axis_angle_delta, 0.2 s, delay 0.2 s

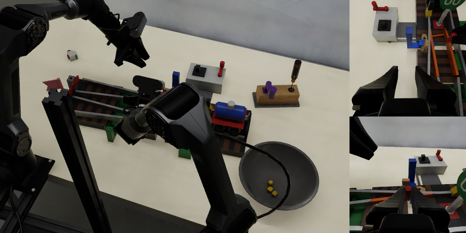R 316 24 113, 90 8 -42, 9 -100 0, 10. L 412 126 132, 13 -63 -76, -98 -19 -1, 30. Camera -360 -317 960, 57 25 -78, 40 -92 0

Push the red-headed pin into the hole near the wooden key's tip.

right position: 4.1 -1.3 -0.1; rotation: 0.21 -0.38 -0.90 10.4; gripper: 0.0
left position: 0.0 0.0 0.0; rotation: 0.82 0.32 -0.48 0.1; gripper: 3.0
